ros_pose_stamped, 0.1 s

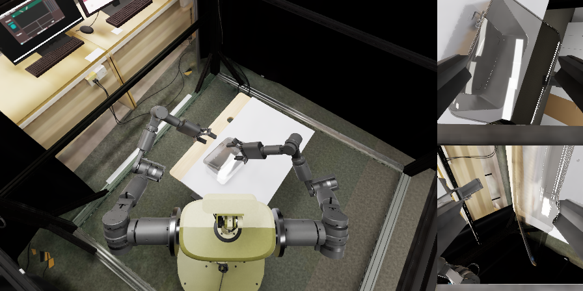R 442 -39 222, 27 72 -64, -48 -48 -73, 78. L 520 69 206, -12 -78 -61, -8 -61 79, 78. Camera -118 39 1387, 46 -1 -89, 1 -100 1
right_pose: {position: {x: 0.4422, y: -0.0392, z: 0.2222}, orientation: {x: -0.860, y: 0.286, z: -0.014, w: 0.422}}
right_gripper: {position: 0.0776}
left_pose: {position: {x: 0.5202, y: 0.0685, z: 0.2060}, orientation: {x: 0.896, y: -0.062, z: -0.035, w: 0.439}}
left_gripper: {position: 0.0776}

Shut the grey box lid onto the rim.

right_pose: {position: {x: 0.4362, y: -0.0450, z: 0.2101}, orientation: {x: -0.863, y: 0.283, z: -0.014, w: 0.419}}
left_pose: {position: {x: 0.5183, y: 0.0668, z: 0.1962}, orientation: {x: 0.896, y: -0.061, z: -0.035, w: 0.439}}
